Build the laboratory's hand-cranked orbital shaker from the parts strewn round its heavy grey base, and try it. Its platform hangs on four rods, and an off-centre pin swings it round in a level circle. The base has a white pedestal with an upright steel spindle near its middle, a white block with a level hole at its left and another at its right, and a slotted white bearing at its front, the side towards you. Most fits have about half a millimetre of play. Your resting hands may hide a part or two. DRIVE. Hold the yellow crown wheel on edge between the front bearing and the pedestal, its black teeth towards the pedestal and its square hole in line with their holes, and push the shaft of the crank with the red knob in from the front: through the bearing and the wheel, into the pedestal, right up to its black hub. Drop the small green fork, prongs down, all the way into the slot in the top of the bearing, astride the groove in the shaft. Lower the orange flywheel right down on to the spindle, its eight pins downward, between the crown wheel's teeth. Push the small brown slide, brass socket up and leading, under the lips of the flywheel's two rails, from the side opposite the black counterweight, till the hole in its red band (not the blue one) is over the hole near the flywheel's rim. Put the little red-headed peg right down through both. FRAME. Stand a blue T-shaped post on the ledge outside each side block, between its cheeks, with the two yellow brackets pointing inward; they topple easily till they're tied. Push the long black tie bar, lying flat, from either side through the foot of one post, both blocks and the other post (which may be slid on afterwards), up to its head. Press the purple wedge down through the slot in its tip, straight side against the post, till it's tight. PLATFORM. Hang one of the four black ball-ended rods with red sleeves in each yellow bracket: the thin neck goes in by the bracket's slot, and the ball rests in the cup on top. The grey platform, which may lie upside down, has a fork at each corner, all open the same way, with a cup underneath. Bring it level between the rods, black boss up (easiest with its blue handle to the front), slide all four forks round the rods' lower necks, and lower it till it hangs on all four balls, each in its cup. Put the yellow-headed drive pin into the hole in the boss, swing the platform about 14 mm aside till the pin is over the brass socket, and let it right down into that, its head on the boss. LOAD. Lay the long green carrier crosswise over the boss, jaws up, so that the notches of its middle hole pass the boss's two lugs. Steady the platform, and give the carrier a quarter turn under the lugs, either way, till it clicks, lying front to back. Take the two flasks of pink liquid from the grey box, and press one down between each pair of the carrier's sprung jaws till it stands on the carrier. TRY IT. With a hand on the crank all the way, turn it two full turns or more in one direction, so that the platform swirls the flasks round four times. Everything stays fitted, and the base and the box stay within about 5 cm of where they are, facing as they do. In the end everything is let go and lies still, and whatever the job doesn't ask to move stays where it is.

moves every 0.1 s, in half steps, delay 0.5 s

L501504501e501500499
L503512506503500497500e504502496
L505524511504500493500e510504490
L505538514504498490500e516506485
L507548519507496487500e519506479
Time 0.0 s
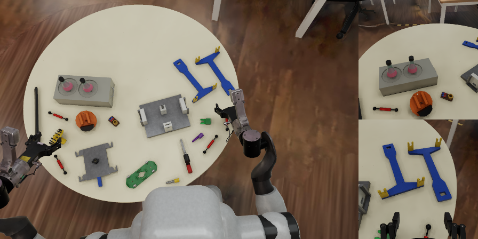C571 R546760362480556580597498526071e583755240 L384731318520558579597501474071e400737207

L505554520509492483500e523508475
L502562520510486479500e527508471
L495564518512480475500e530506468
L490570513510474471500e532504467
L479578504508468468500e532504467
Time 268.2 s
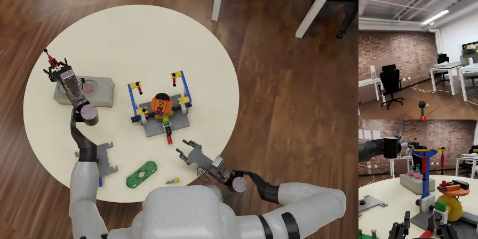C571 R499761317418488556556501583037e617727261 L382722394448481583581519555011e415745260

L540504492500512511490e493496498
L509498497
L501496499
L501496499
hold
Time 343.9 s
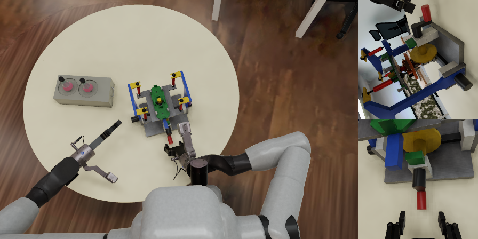C571 R491779322464574556593526526052e591714302 L437757340563519575459590511037e375693233

L499524537492510524500e502506528
L490532554488514537500e505506543
L473530570488512551500e505500554
L450520584489510561500e509492561
L423500593492508569500e511482567
L396476600494502575500e513472565
L378448598497496575500e514464561
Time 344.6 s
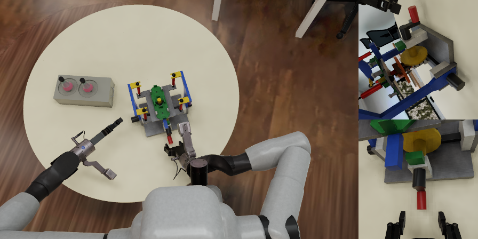C571 R491779322464574556593526526052e591714302 L437761344563531571448585509037e376693236

L372424589500492572500e516458554
L380410574502490562500e516458543
L404416553503490547500e512466530
L439442531504492530500e508478517
L477476511501496513500e503490506
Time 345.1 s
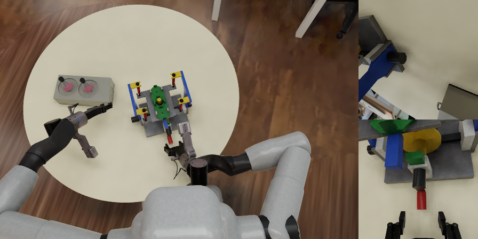C571 R491779322464574556593526526052e591714302 L418764364536569562409542506037e378690251

L496498501
L499504499
hold
hold
hold
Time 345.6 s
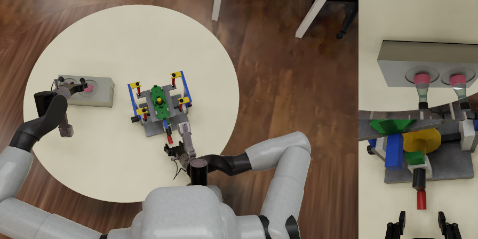C571 R491779322464574556593526526052e591714302 L395748378500577564400501498037e381683259

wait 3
L498518516e507504516
L496556548499502499500e524514551
L499588568499504499500e541526577
L500582555e537526564
L500544523e519516532
L499512504
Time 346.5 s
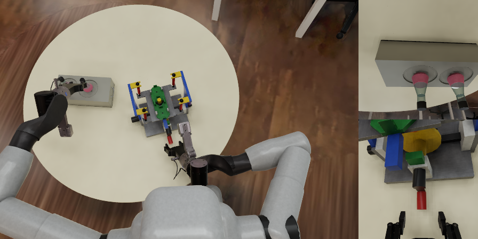C571 R491779322464574556593526526052e591714302 L394748379499577564400500498037e382683262

hold
hold
hold
L499498501501502501463
L499500501501502501463
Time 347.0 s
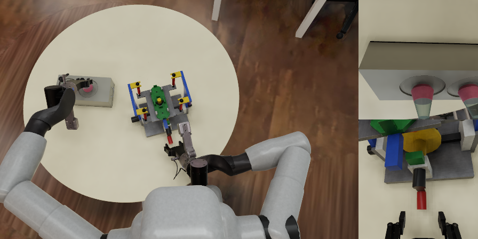C571 R491779322464574556593526526052e591714302 L395762389501577564400501500037e387687272

L500500500500500500475
L500500500500500500481
L500500500500500500481
L500500500500500500481
L500488500
L500476500
